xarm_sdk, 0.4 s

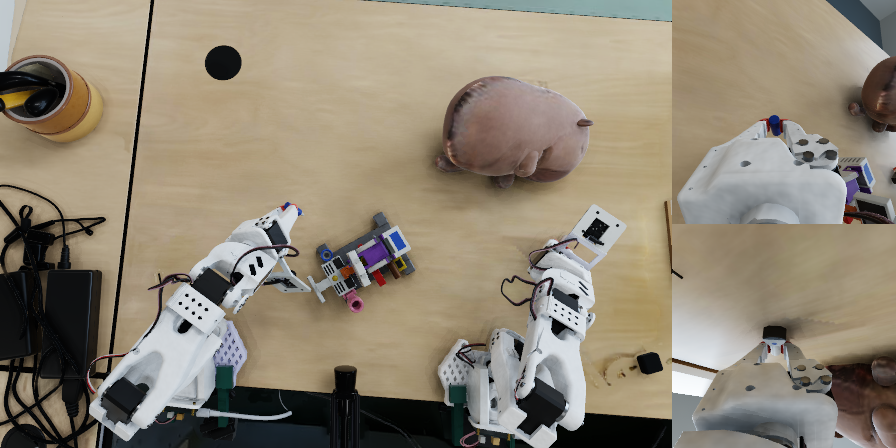R 171 -291 10, 51 -36 -78, 53 85 -4, 10. L 185 80 78, 64 -38 -66, 10 -82 57, 9. Camera 101 17 669, 12 1 -99, 7 -100 0
right.set_servo_cartesian([171.4, -290.6, 10.3, -176.8, 38.3, 150.2])
right.set_gripper_position(72)
left.set_servo_cartesian([185.5, 79.7, 77.6, 139.6, -29.4, 29.5])
left.set_gripper_position(67)

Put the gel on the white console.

right.set_servo_cartesian([172.7, -292.1, 12.2, -176.8, 38.3, 150.2])
right.set_gripper_position(13)
left.set_servo_cartesian([136.6, 43.4, 97.5, 163.7, -50.5, -23.4])
left.set_gripper_position(19)
